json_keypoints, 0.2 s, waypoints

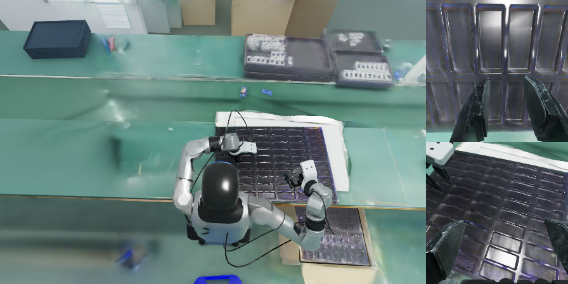R 164 -285 189, 75 30 -58, 36 -93 -1, 82. L 259 -73 67, 0 -23 -97, -100 -6 1, 31. Camera -194 19 1089, 46 2 -89, 6 -100 0
{"right": {"points": [73.5, -321.7, 259.0, 145.3, -237.7, 189.6, 182.5, -332.9, 188.2]}, "left": {"points": [258.9, -45.2, 184.2, 233.5, -74.0, 67.8, 284.0, -71.1, 67.0]}}

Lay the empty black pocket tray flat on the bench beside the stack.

{"left": {"points": [260.5, -57.6, 186.1, 237.5, -86.7, 69.3, 287.4, -83.9, 69.5]}}
